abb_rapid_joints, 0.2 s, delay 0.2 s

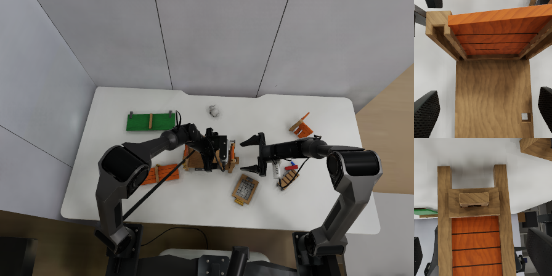R joints 3 114 -48 79 58 31, 298 -99 90, 3 84 -54, -100 2 -1, 91. L joints -32 115 -68 -42 36 90, 304 -2 79, 1 -51 -86, -100 0 -2, 91. Camera -32 36 968, 42 1 -91, 4 -100 1
T_ROB_R: MoveAbsJ [3.4,114.4,-48.5,79.0,57.9,30.6], vmax, fine, tool0;
T_ROB_R: g_MoveTo 90.9;
T_ROB_L: MoveAbsJ [-32.4,114.6,-68.4,-42.4,36.0,90.1], vmax, fine, tool0;
T_ROB_L: g_MoveTo 91.4;

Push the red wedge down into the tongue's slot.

T_ROB_R: MoveAbsJ [-5.5,111.1,-52.3,59.4,58.5,36.3], vmax, fine, tool0;
T_ROB_R: g_MoveTo 92.3;
T_ROB_L: MoveAbsJ [-27.5,105.3,-66.7,-40.7,39.6,85.9], vmax, fine, tool0;
T_ROB_L: g_MoveTo 92.0;
